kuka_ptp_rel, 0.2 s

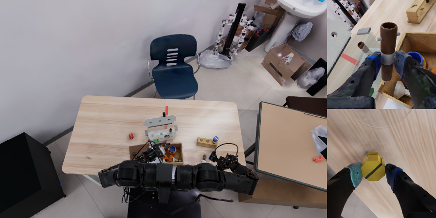R joints -2 70 -44 77 25 32 -15, 159 -317 43, 9 16 -98, 87 -50 0, 29. L joints -6 -39 60 91 -2 10 -13, 255 9 144, 65 -72 -25, -74 -51 -43, 17. Camera -176 15 1324, 50 2 -86, 4 -100 1

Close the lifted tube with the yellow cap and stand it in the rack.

R: PTP_REL {A1 -1.57, A2 4.59, A3 1.20, A4 8.51, A5 3.95, A6 -2.06, A7 -2.47}
R: GRIP(15.4)
L: PTP_REL {A1 -4.02, A2 -2.15, A3 0.57, A4 0.21, A5 -1.54, A6 -7.86, A7 0.17}
L: GRIP(2.3)
